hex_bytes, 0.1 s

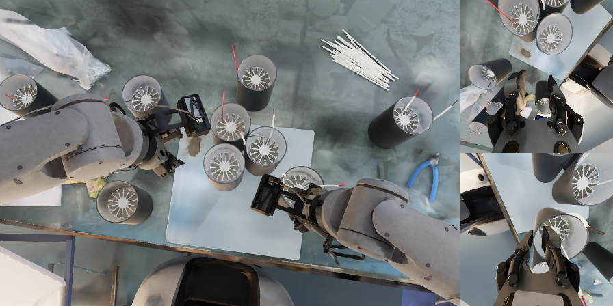R 130 751 50, -31 94 14, 37 -1 93, 16. L -110 697 150, 33 94 13, 37 0 -93, 40. Camera 928, 0 98 21, 100 0 0

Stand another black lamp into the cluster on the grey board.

8987D188182780B771FFF7146FF7B083C7ED73EAB5
